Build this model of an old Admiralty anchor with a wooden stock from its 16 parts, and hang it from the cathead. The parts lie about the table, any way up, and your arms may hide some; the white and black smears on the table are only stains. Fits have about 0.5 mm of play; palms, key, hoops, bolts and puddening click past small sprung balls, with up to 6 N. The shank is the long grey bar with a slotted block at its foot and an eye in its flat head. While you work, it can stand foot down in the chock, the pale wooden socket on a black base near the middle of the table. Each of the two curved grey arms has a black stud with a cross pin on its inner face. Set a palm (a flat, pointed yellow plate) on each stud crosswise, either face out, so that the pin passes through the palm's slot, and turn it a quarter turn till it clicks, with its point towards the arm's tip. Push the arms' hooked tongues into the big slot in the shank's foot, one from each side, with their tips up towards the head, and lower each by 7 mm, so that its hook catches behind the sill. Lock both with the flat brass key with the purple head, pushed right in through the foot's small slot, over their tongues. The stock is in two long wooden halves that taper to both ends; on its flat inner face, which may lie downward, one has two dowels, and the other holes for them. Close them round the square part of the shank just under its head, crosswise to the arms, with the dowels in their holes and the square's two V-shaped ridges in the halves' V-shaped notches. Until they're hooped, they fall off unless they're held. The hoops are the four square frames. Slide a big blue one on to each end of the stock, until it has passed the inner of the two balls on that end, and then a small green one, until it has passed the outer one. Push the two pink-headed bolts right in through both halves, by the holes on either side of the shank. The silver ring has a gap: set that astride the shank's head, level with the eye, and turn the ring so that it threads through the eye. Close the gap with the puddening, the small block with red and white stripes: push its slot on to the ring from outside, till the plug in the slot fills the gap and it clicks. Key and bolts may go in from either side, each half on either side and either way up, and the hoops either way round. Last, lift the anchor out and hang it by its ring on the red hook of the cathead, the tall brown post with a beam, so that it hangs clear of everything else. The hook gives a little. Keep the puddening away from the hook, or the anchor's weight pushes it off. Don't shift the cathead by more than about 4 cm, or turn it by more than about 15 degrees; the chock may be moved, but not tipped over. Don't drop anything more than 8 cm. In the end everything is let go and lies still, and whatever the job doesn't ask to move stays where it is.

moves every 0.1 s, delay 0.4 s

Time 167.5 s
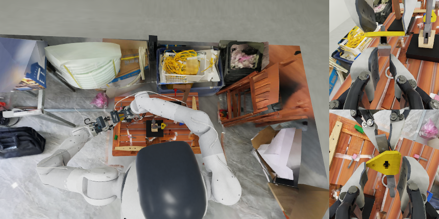C573 R433778323437577486466489594043e541709298 L429783324589505545542523412013e374720245

R499504498 L507495499
R499504498 L506495499
R499504498 L506495499
R499504498 L506495499
R498504498 L506495499
R498504498 L507495499
R498504498 L507495499
R498504498 L507495499
R498504498 L507495499
R498504498 L507495498
R499503498 L507495498
R499503498 L507495499
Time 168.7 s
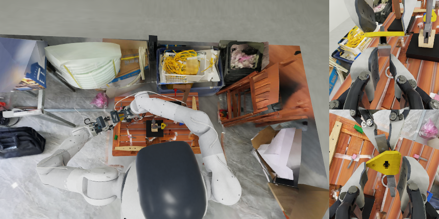C573 R433779323437577486467489594043e541710298 L429783324589505545542523412013e374720245

R499503498 L507495499
R499503498 L507495499
R500500499 L507495499
R502498499 L507494499
R504495500 L507495499
R504494501 L505496499
R502496501 L503497499
R500498501 L502499499
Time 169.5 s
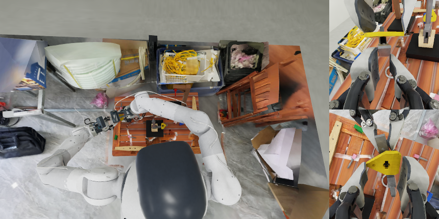C573 R433779323437577486466489594043e541710298 L429783324589505545542523412013e374720245

hold
hold
hold
hold
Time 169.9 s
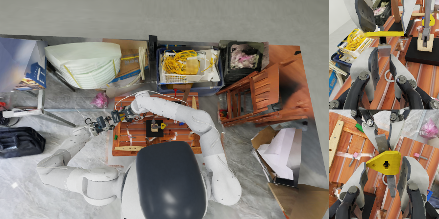C573 R434777322438577486466490594043e543708299 L431782324590503544542523412013e374720245

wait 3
R500499501
R499501500
R498503500
R497504500
R496505500
R496505499 L502499499
R496505499 L503498499
R497505499 L504498499
R498504498e499507499 L505497498
R499503498e500507499 L506497498
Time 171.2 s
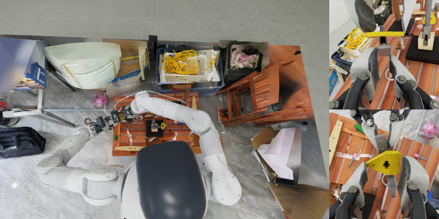C573 R434778323437577486466489594043e542709298 L430782324590504544542523412013e374720245

R499503498 L506496498
R499503498 L506496498
R499503498 L506496498
R499503499 L506496499
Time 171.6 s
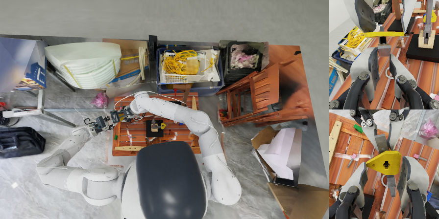C573 R433778323437577486466489594043e541710298 L429783324589505545542523412013e374720245

R499503499 L506496499
R499503498 L506496499
R498503498 L506496499
R498503498 L506496499
R498503498 L506496499
R499503498 L506496499
R499503498 L506496499
R498503499 L506496499
R498503499 L506496499
R499503498 L507495499
R499503498 L507495498
R499503498 L507495498
R498504498 L507495499
R498504499 L507495499
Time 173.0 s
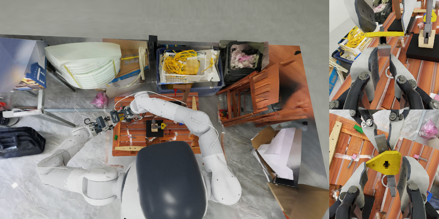C573 R433778323437577486466489594043e541711298 L429783324589505545542523412013e374720245

R498503498 L507495499
R498503498 L507495499
R498503498 L507495499
R498503498 L507495499
R498503498 L507495499
R498503498 L507495498
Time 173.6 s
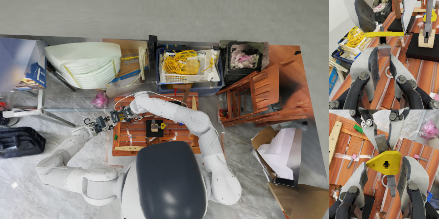C573 R433779323437577486466489594043e541711298 L429783324589505545542523412013e374720245

R498503498 L507495499
R500500499 L507495499
R502498500 L507495498
R504495500 L507495499
R504494501 L505496499
R502496502 L504497499
R500498501 L502499499
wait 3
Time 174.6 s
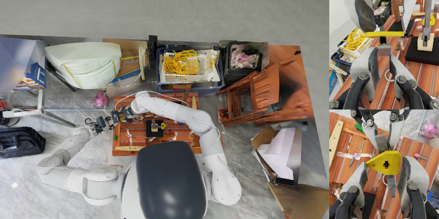C573 R434777323438577486466490594043e543710299 L431782324590503544542523412013e374720245

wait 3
R501498501504495499490
R502496501509491498490
R503495502511489498490
R503496501511489499490
R502499498506493499490
R501500496
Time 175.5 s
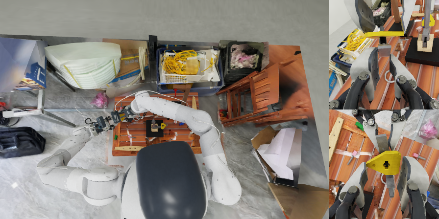C573 R435777323439578486462486591043e543709299 L431781324590502544542523412013e374720245

hold
hold
R500501498
R500501498
